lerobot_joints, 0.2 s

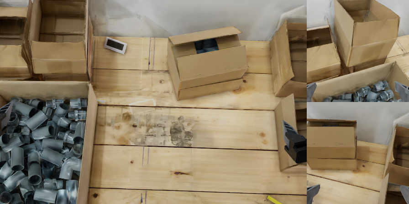R joints 12 26 -47 -132 67 14 -8, 350 -297 264, 77 21 -60, 26 -97 -1, 78. L joints 163 -28 -133 -133 -65 19 6, 358 298 275, 78 -22 -58, -27 -96 0, 78. Camera 99 -21 911, 39 2 -92, 4 -100 0
{"right_j1.pos": 12.0, "right_j2.pos": 25.6, "right_j3.pos": -46.6, "right_j4.pos": -132.1, "right_j5.pos": 67.0, "right_j6.pos": 14.0, "right_j7.pos": -8.4, "right_grip.pos": 100, "left_j1.pos": 162.8, "left_j2.pos": -28.3, "left_j3.pos": -132.7, "left_j4.pos": -132.5, "left_j5.pos": -65.1, "left_j6.pos": 18.6, "left_j7.pos": 6.4, "left_grip.pos": 100}

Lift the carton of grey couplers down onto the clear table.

{"right_j1.pos": 13.9, "right_j2.pos": 21.5, "right_j3.pos": -48.3, "right_j4.pos": -132.7, "right_j5.pos": 70.1, "right_j6.pos": 15.6, "right_j7.pos": -14.0, "right_grip.pos": 100, "left_j1.pos": 162.8, "left_j2.pos": -28.3, "left_j3.pos": -132.7, "left_j4.pos": -132.5, "left_j5.pos": -65.1, "left_j6.pos": 18.6, "left_j7.pos": 6.4, "left_grip.pos": 100}
